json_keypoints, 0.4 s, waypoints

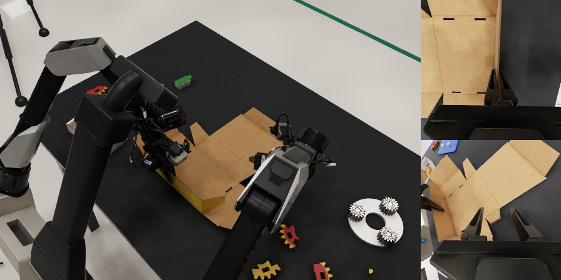R 471 -116 75, 16 74 -65, 80 -49 -36, 59. L 268 23 45, -1 -49 -87, -100 0 1, 3. Camera -106 -516 964, 45 47 -76, 72 -69 0
{"right": {"points": [451.7, -204.8, 153.1, 439.2, -96.5, 89.0, 502.6, -135.0, 60.8]}, "left": {"points": [269.3, 81.9, 149.2, 256.5, 23.1, 44.7, 279.0, 23.0, 44.4]}}

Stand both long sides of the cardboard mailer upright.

{"right": {"points": [426.3, -187.9, 143.1, 423.8, -74.8, 82.7, 504.0, -114.5, 72.3]}, "left": {"points": [268.3, 82.9, 148.3, 256.9, 23.1, 44.4, 276.9, 22.9, 44.2]}}
